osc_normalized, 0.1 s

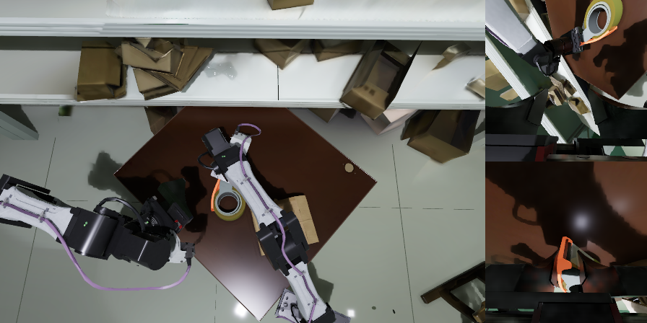R 288 96 27, 22 9 -97, 4 -100 -8, 37. L 142 155 282, 68 -30 -67, -60 31 -74, 87. Camera 73 -57 1039, 27 12 -96, 39 -92 0

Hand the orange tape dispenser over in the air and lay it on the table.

[-0.004, -0.002, 0.000, 0.000, 0.000, 0.000, 1.00, 0.002, 0.004, 0.002, 0.000, 0.000, 0.000, -1.00]
